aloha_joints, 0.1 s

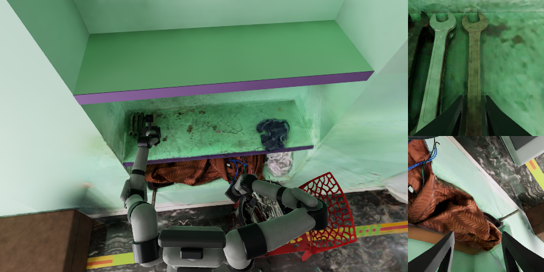R joints -82 65 -103 -120 -114 -39 2, 292 -167 -13, 16 21 -97, -81 59 0, 49. L joints -27 20 -6 -80 38 46 15, 665 289 15, 78 9 -62, 11 -99 0, 23. Camera -90 -30 1121, 54 1 -84, 3 -100 0
[-0.470, 0.351, -0.098, -1.405, 0.658, 0.811, 0.267, 0.26, -1.433, 1.128, -1.803, -2.089, -1.981, -0.674, 0.030, 0.54]

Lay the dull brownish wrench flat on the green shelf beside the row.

[-0.470, 0.352, -0.098, -1.404, 0.658, 0.811, 0.267, 0.27, -1.433, 1.128, -1.803, -2.089, -1.981, -0.674, 0.030, 0.55]
